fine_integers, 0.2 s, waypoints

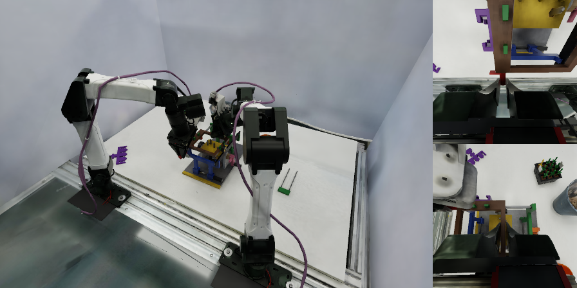R 345 16 152, -1 87 -49, 100 0 -2, 11. L 200 69 140, 25 0 -97, 0 -100 0, 14. Camera -290 -340 692, 68 37 -63, 47 -88 -1
34542,1643,15175,-15776,-15670,-9038,1115,19957,6944,13960,-31122,-11,-3958,1369

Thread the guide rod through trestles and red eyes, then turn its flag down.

34557,1640,15174,-15777,-15663,-9025,0,20605,6928,13955,-31167,46,-4010,0
